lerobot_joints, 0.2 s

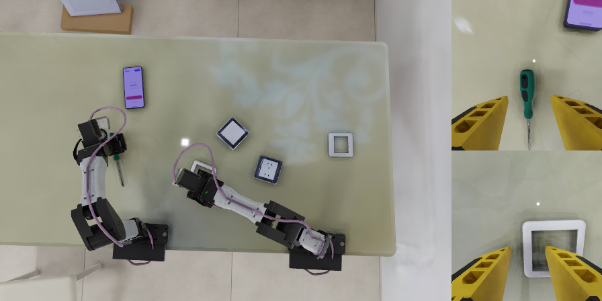R joints 67 123 85 -34 0 -3, 179 119 15, 11 28 -95, 94 -34 1, 51. L joints 22 93 53 -33 2 5, 308 431 57, 29 9 -95, 29 -96 0, 63. Camera 133 14 1422, 12 1 -99, 5 -100 0
{"right_j1.pos": 67.0, "right_j2.pos": 123.5, "right_j3.pos": 84.7, "right_j4.pos": -33.9, "right_j5.pos": -0.3, "right_j6.pos": -3.2, "right_grip.pos": 54, "left_j1.pos": 22.1, "left_j2.pos": 92.5, "left_j3.pos": 53.2, "left_j4.pos": -33.1, "left_j5.pos": 1.5, "left_j6.pos": 5.1, "left_grip.pos": 67}

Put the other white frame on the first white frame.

{"right_j1.pos": 67.0, "right_j2.pos": 123.5, "right_j3.pos": 84.7, "right_j4.pos": -33.8, "right_j5.pos": -0.4, "right_j6.pos": -3.2, "right_grip.pos": 12, "left_j1.pos": 22.1, "left_j2.pos": 92.5, "left_j3.pos": 53.2, "left_j4.pos": -33.1, "left_j5.pos": 1.6, "left_j6.pos": 5.1, "left_grip.pos": 66}
